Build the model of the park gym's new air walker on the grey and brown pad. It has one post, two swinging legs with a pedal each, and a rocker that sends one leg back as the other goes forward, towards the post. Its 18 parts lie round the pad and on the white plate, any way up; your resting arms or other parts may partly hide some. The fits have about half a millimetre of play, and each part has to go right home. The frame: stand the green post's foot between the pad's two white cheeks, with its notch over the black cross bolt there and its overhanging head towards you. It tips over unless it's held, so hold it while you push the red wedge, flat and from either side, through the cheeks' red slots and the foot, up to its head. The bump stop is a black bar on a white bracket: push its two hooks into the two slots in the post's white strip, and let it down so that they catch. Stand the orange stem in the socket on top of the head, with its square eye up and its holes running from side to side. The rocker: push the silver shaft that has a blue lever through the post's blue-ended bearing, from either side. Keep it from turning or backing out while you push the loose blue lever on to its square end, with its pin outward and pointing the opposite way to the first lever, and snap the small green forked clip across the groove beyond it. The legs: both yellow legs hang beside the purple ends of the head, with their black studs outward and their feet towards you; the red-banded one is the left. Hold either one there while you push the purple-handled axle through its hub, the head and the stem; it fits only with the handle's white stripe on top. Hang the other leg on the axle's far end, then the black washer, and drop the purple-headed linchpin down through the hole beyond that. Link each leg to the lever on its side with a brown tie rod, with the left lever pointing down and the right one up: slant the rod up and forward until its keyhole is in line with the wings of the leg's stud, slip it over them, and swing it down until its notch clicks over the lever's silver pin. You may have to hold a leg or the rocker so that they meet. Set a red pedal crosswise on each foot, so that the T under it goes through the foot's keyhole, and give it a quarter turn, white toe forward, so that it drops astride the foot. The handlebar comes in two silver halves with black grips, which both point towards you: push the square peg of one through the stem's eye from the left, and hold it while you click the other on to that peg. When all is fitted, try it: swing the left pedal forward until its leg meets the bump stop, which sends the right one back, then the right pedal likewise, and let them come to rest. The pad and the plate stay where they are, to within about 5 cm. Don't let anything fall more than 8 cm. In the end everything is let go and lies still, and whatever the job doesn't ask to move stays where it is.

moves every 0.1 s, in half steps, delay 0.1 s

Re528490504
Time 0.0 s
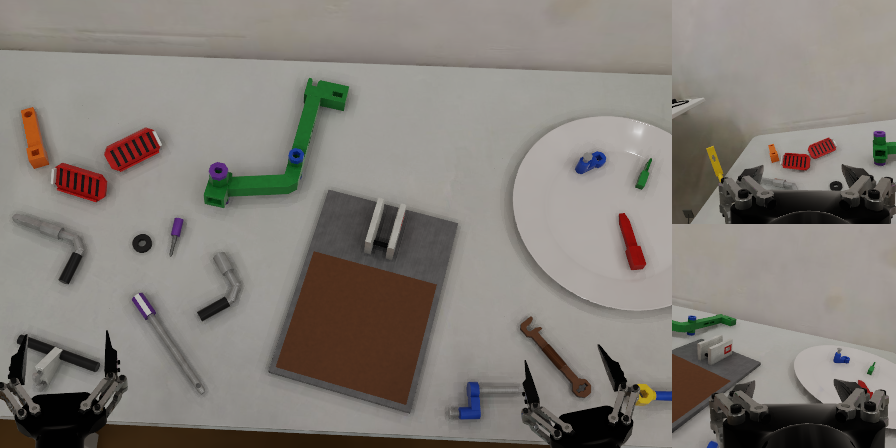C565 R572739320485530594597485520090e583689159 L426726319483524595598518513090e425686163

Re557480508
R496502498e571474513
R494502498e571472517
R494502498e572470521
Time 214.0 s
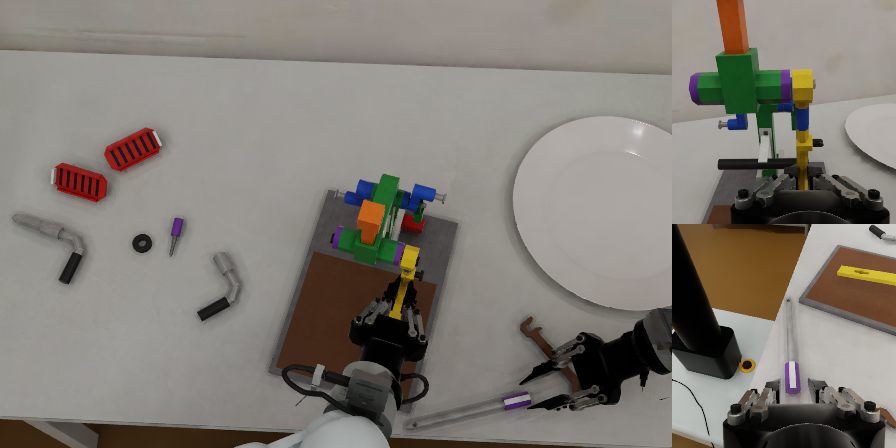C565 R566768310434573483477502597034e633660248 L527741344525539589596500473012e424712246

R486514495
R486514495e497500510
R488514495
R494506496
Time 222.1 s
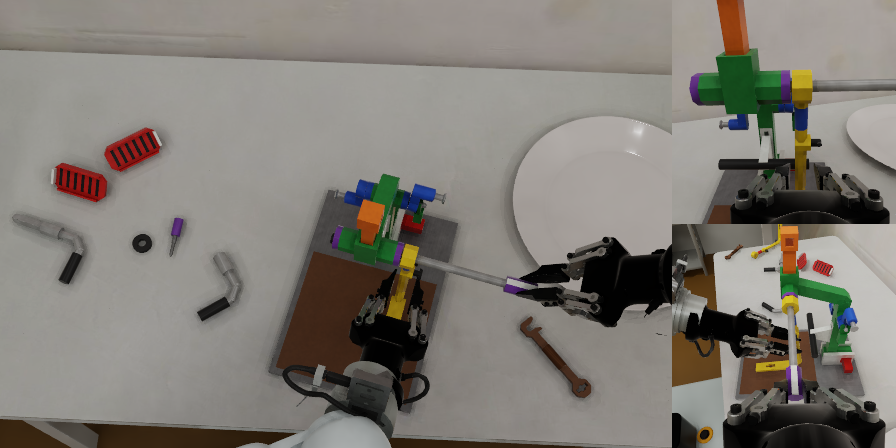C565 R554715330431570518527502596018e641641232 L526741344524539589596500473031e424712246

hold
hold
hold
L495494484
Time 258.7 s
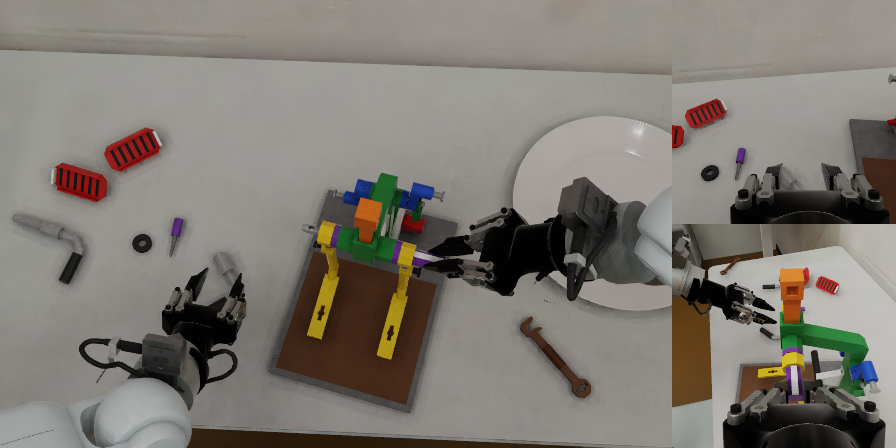C565 R528715338431570518527502596018e636645251 L465751347513554583599499485046e379674254

L452528503
L450528503502496502500
L444528506504496500500
L424538505504494502500
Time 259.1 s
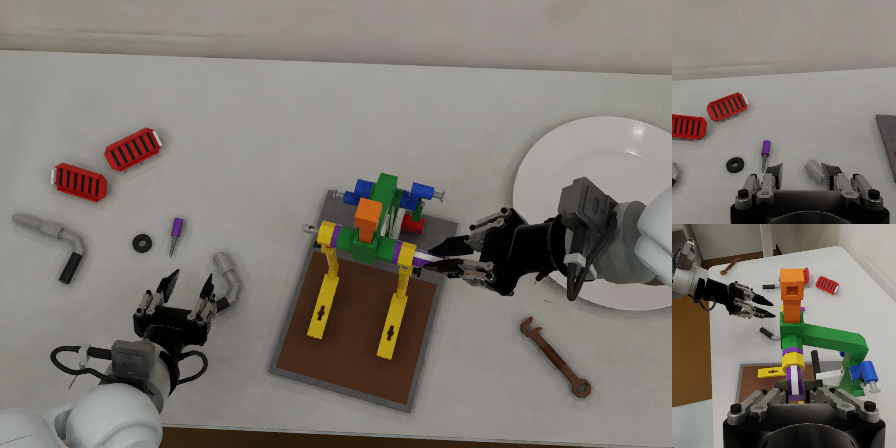C565 R528715338431570518527502596018e636645251 L454756349511552585599499488046e376672251

L450528501
L456524501502496502500
L458522503
L452526501502496502500
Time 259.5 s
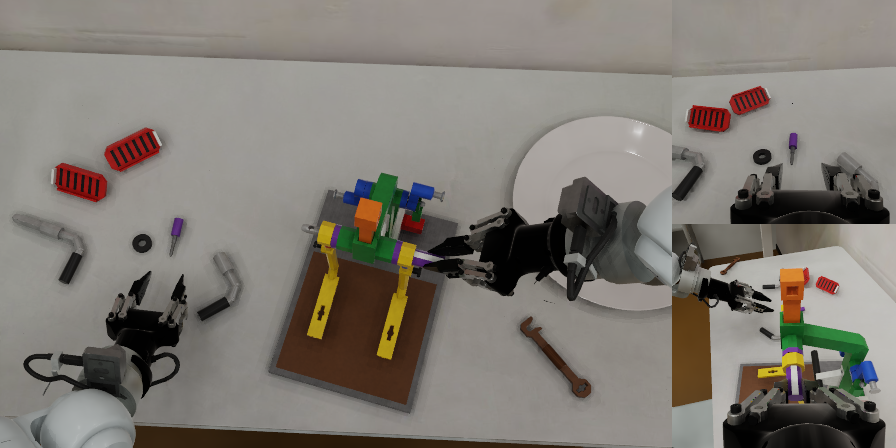C565 R528715338431570518527502596018e636645251 L444761350508549587600499491046e375670248

L460520503
L472518500
L480510499
L484510499502498502500
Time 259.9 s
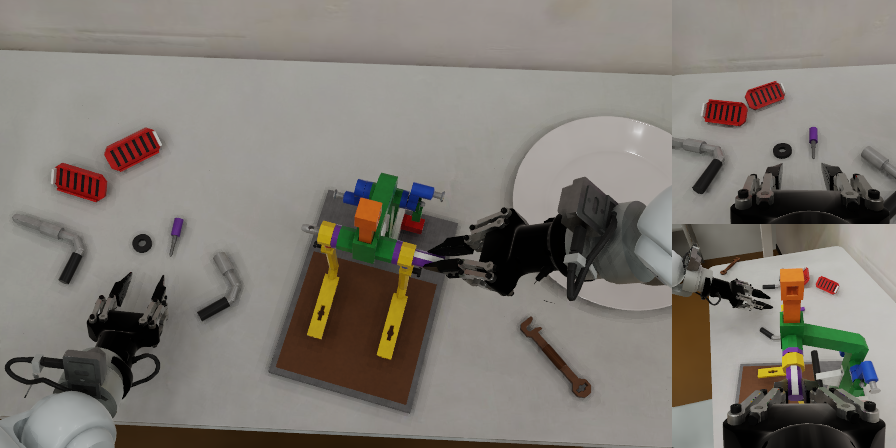C565 R528715338431570518527502596018e636645251 L437764351507549587600500492046e374669247

L486510499
L484512497
L486510499
L482510499500498500500
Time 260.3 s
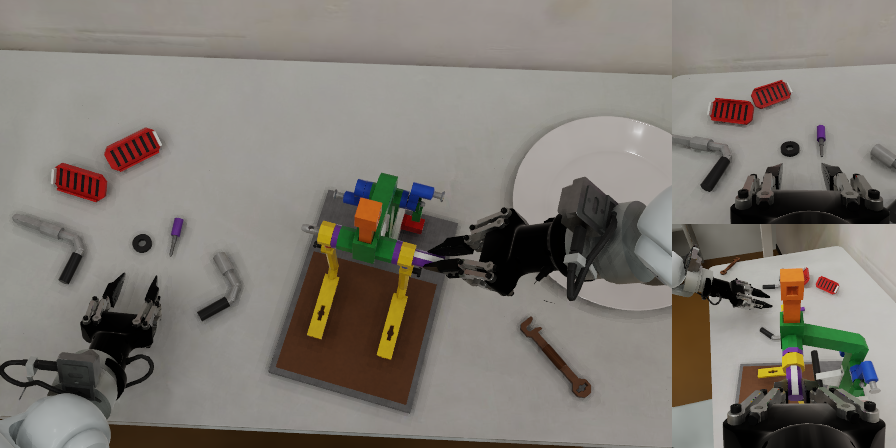C565 R528715338431570518527502596018e636645251 L435765351506548588600501493046e374669247

L484510499
L488508497
L494504498
L496504498
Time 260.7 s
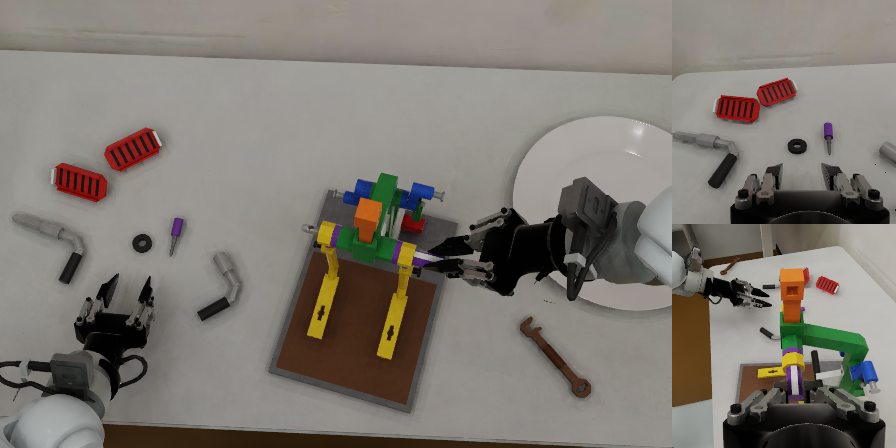C565 R528715338431570518527502596018e636645251 L432766351505547588600501494046e374669247

hold
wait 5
L501504522500492500500
L503508546498484500500
L509502540500488498500
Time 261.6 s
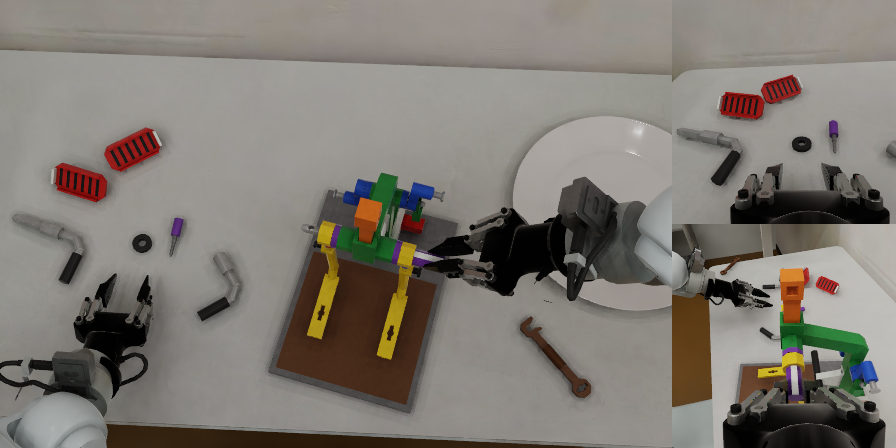C565 R528715338431570518527502596018e636645251 L432768353502548587600501498046e375671247

L500502536500492500500
L496510532498492500500
L502506536500492500500
L498504530500494500500
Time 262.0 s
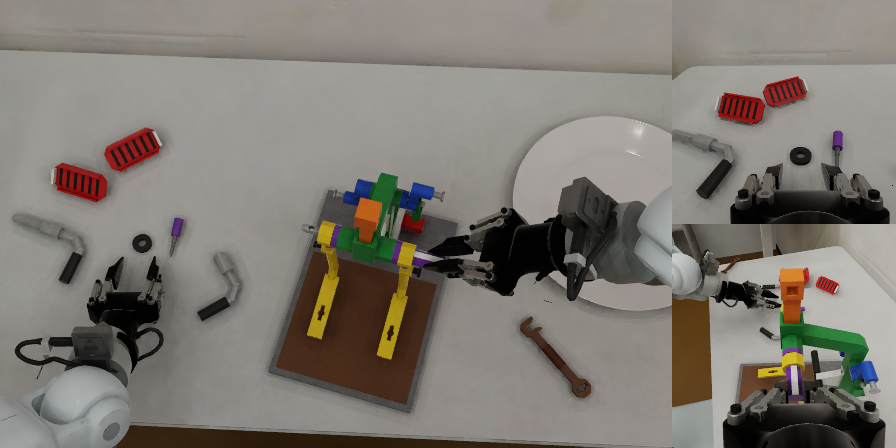C565 R528715338431570518527502596018e636645251 L433769360496549587600500504046e379676251

L497504522
L497502518
L501506514
L501506516
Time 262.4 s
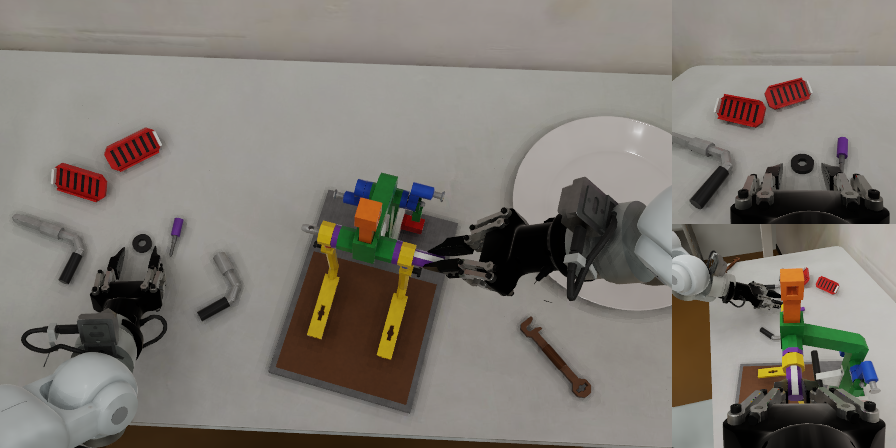C565 R528715338431570518527502596018e636645251 L432770364495549587600500506046e381678253

L499506516500498502500
L499504516
L501502512
L499500508
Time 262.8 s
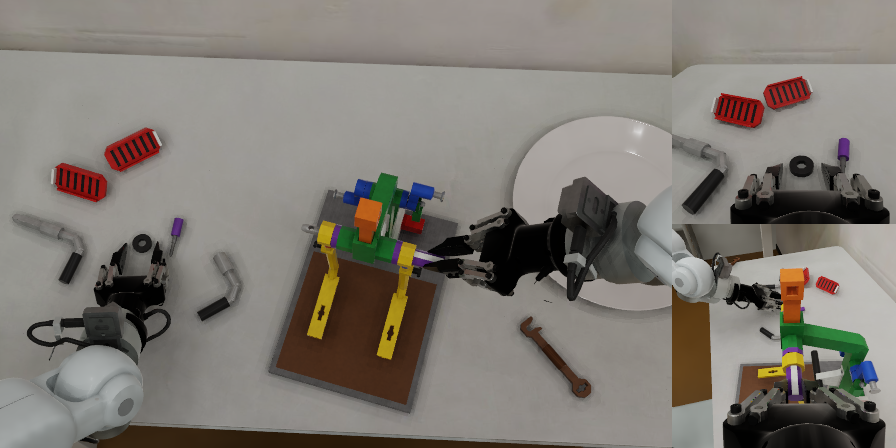C565 R528715338431570518527502596018e636645251 L432772366494549587600500507046e383679254

hold
hold
hold
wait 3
L500500500500500500460
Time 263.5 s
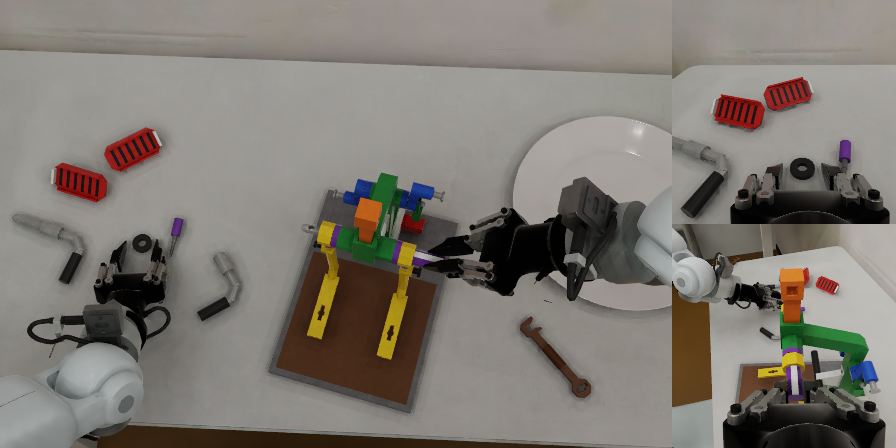C565 R528715338431570518527502596018e636645251 L432772367493549587600501507046e383679255

L500500500500500500460
L500500500500500500465
L500500500500500500474
L500500500500500500474
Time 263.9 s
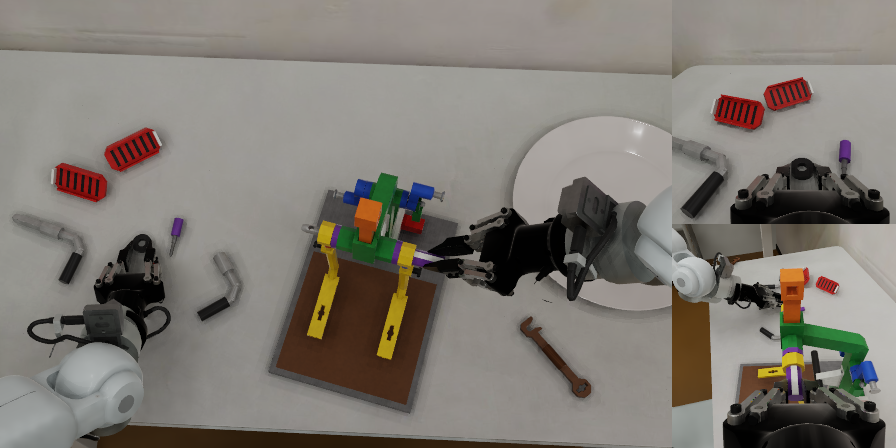C565 R528715338431570518527502596018e636645251 L432772367493549587600501507027e383679255

L500500500500500500474
L500488500
L500476500
L500458500
L500448500
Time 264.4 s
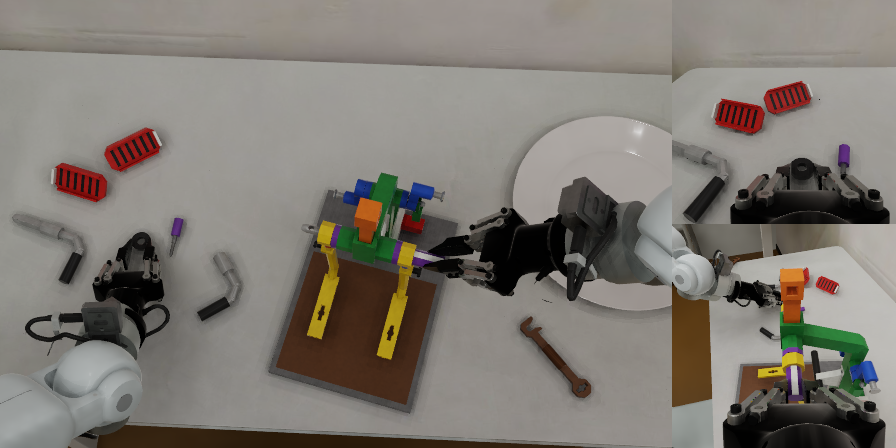C565 R528715338431570518527502596018e636645251 L432769367493549587600501507027e382678255

L502452500
L502462500
L502480498
L500492500
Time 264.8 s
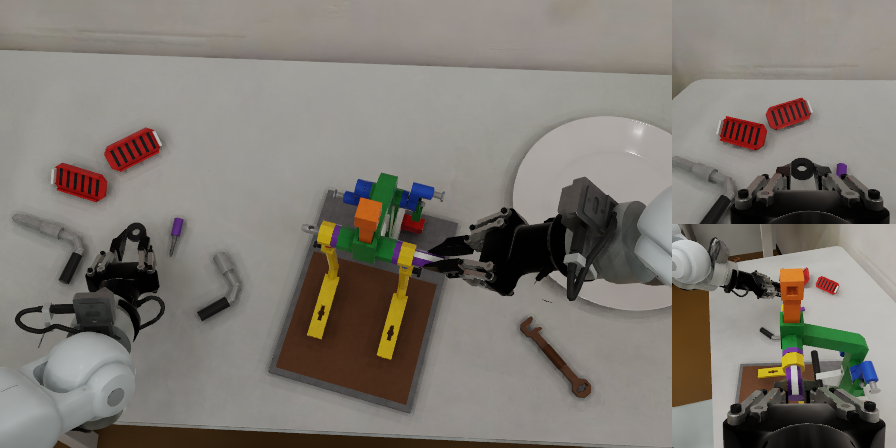C565 R528715338431570518527502596018e636645251 L432761367494549587600501507027e379674254

hold
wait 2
L508492495497498492490
L518486495495498484490
L536474492492498476490
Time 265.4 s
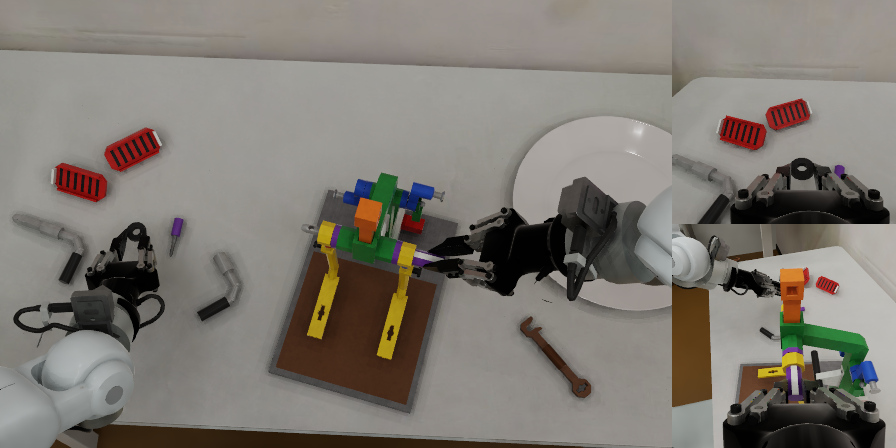C565 R528715338431570518527502596018e636645251 L433760366495551586600497508027e378673253

L543468489490498471490
L551460489490498467490
L551458489490496467490
L553458488490498465490
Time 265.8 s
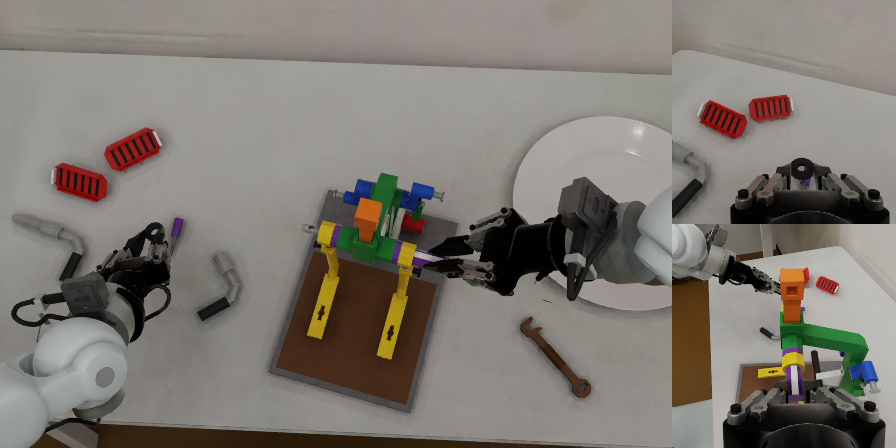C565 R528715338431570518527502596018e636645251 L442755364504558582597477512027e376670252

L553458488488498465490
L547458487488496467490
L553456486490498467490
L551458485488498465490
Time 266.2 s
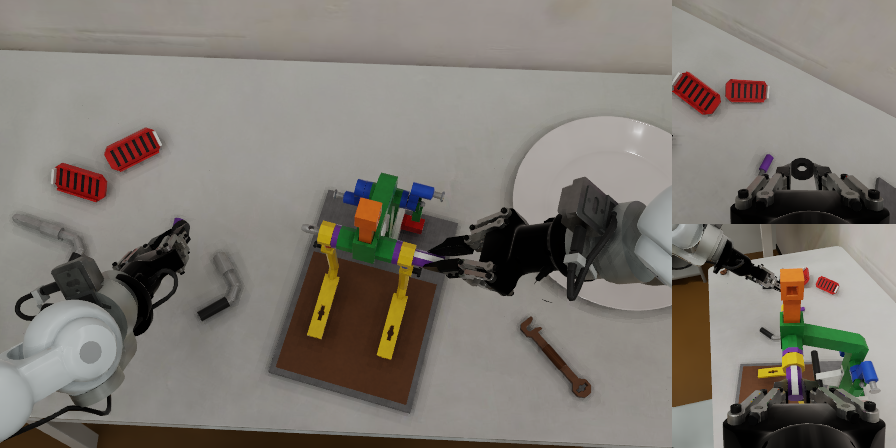C565 R528715338431570518527502596018e636645251 L452747361517562576587454517027e375668251

L549462485488496465490
L549460485488496467490
L551460483488498467490
L549458485488498467490
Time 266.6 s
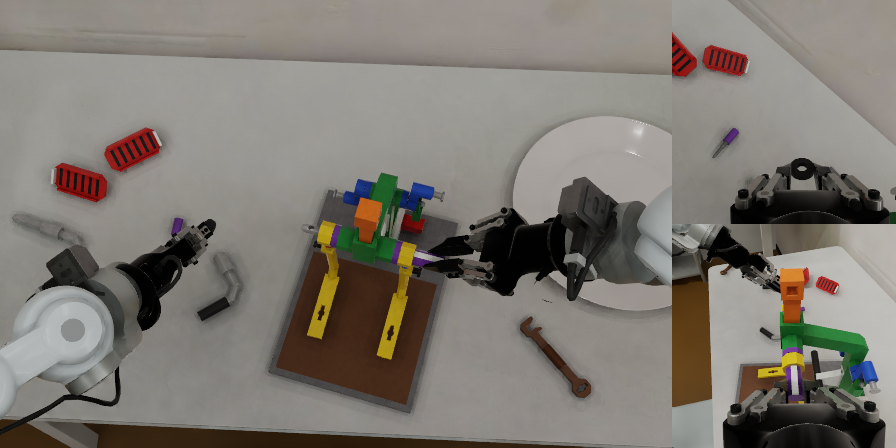C565 R528715338431570518527502596018e636645251 L463739358531563571573436525027e373667249

L547462485488496467490
L547460485488496465490
L547462483488498465490
L545460483488498467490
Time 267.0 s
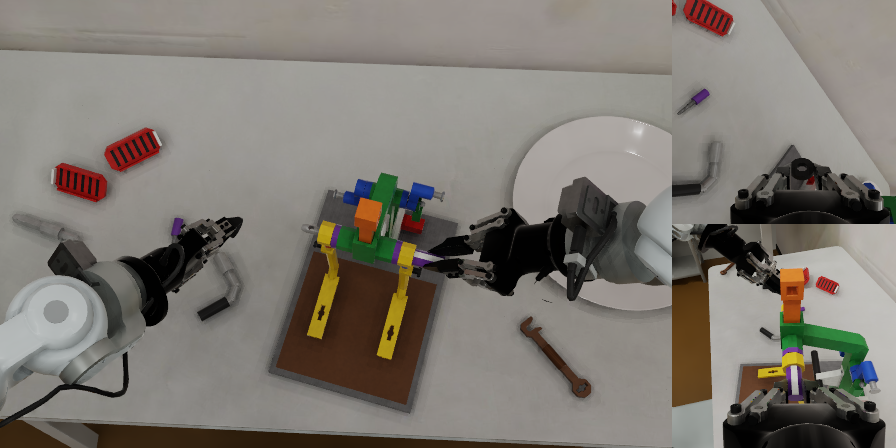C565 R528715338431570518527502596018e636645251 L473731355546560566553422533027e373666248

L545462483488496467490
L547460483488496467490
L547462483488498465490
L545462483488498467490
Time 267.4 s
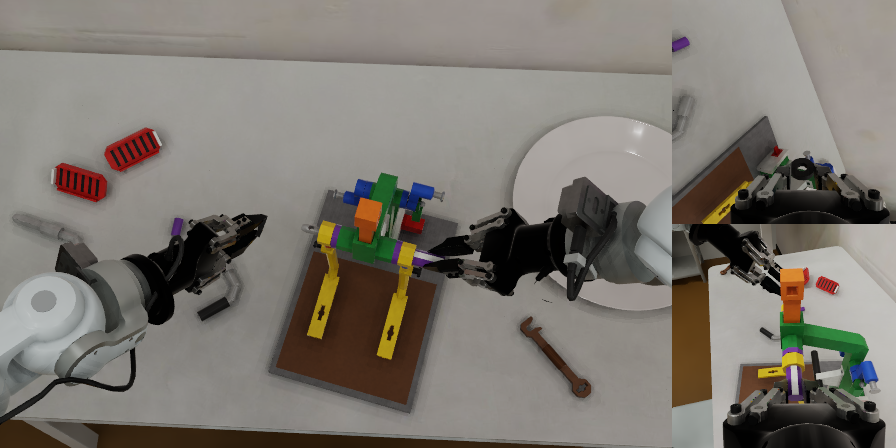C565 R528715338431570518527502596018e636645251 L482722352558553562532415542027e373667247

L539468485488498471490
L533472488490498477490
L523482490493498484490e511530485
L514490493497500492490e509526485
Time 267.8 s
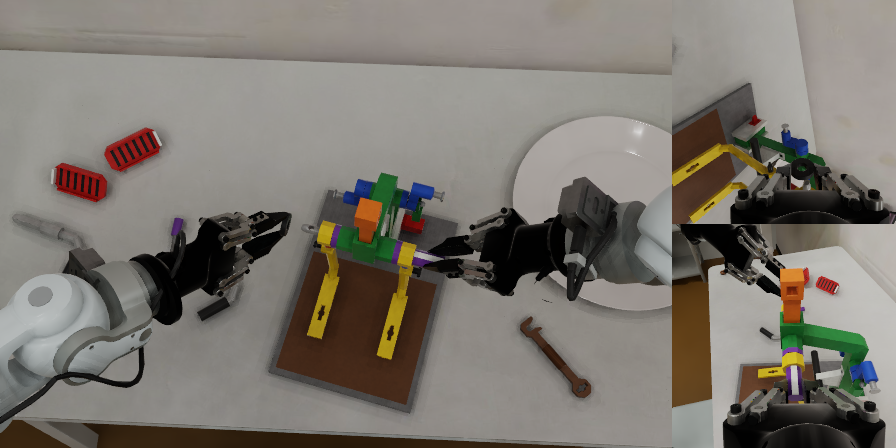C565 R528715338431570518527502596018e636645251 L489716350566546559515414549027e374669246

L506498496
hold
hold
hold
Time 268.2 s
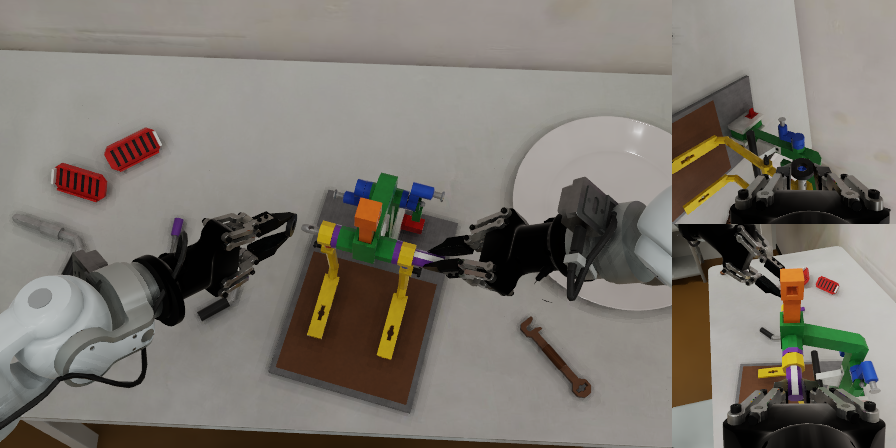C565 R528715338431570518527502596018e636645251 L491715349568544559513414550027e375673245

hold
L504500500
L510500499
L514500497
L516500495e515530489
L516498495e517534487
L518498493
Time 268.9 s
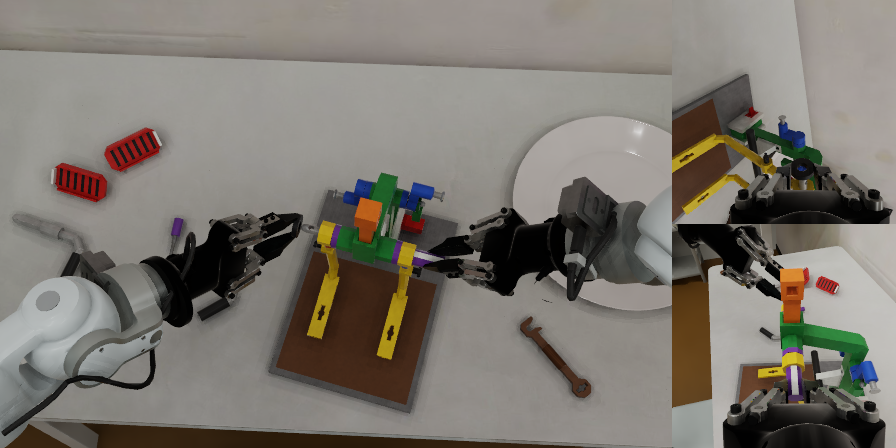C565 R528715338431570518527502596018e636645251 L493716349567545559513414549027e377676244

L514498495
L516498493
L512500495e511520491
L510500495e511518491
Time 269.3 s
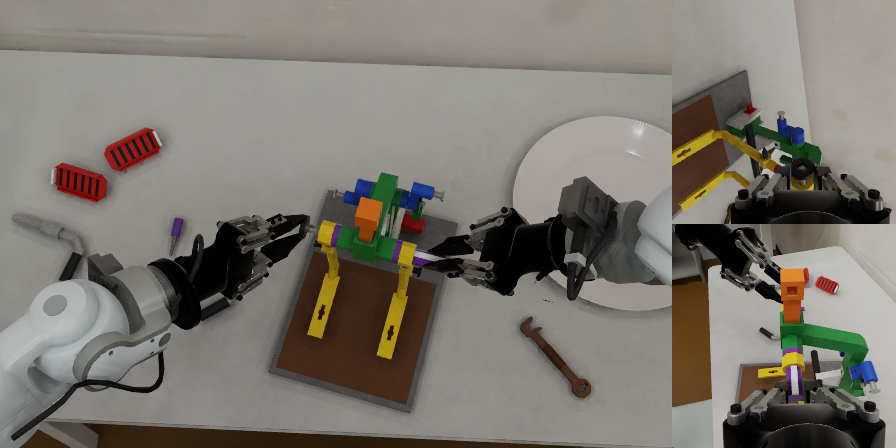C565 R528715338431570518527502596018e636645251 L495715348567544559513414549027e379678244

hold
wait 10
L504500498
L508500497
L512500497
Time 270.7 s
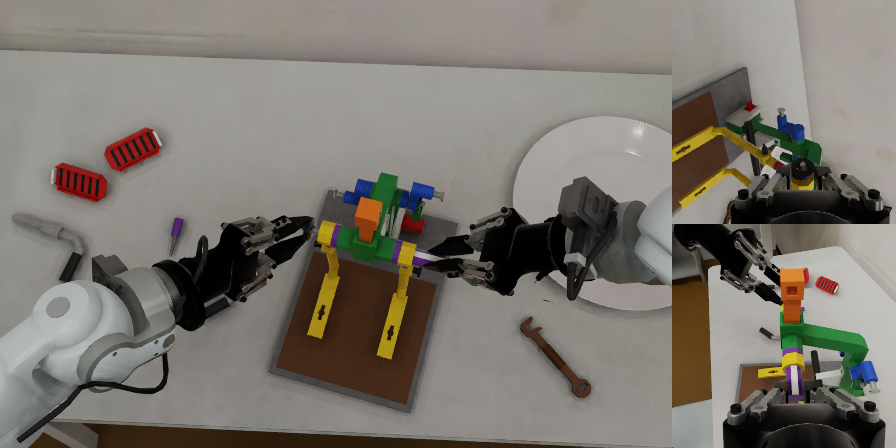C565 R528715338431570518527502596018e636645251 L496715348567544559513414549027e380681243

L512500495e515524489
L512500495500498500490e519528487
L512500495
L508500497
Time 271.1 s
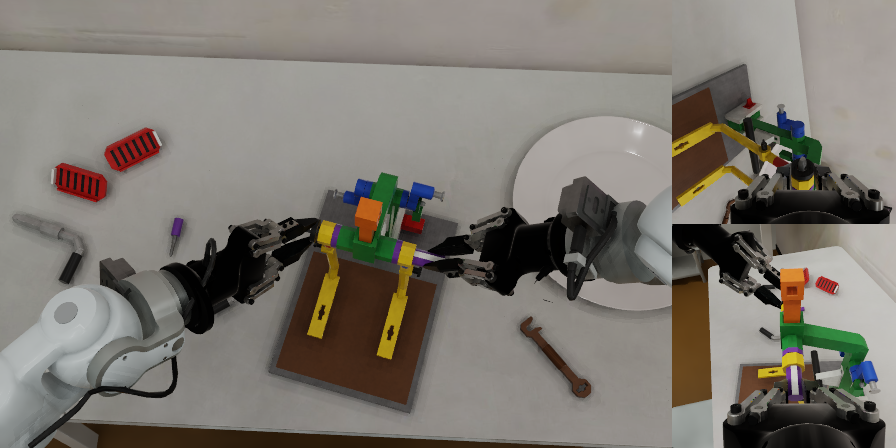C565 R528715338431570518527502596018e636645251 L498715347567544560513414549027e382684241

hold
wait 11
R498502498500500500523 L500500500500500500523
R498502498500500500523 L500500500500500500523
R498502498500500500520 L500500500502500500520
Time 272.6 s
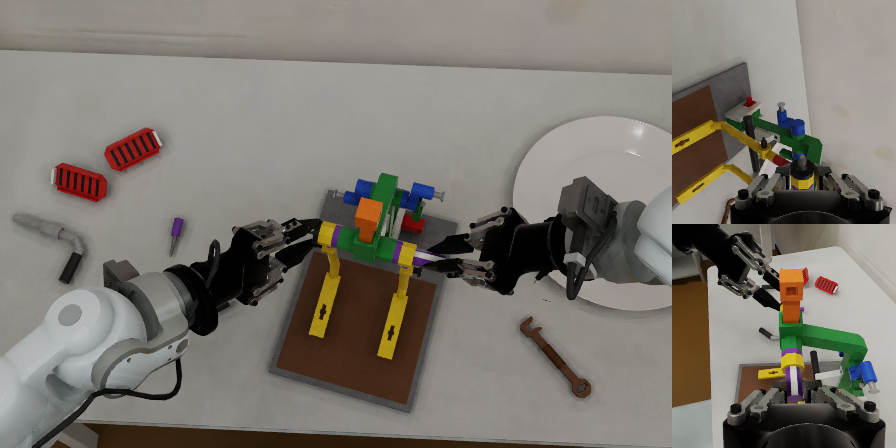C565 R528715338431570518528502596027e636645251 L499715347567544560513414550036e383685241

R500504494500500500506 L496498502502500500506
R500502496
L496500502
hold
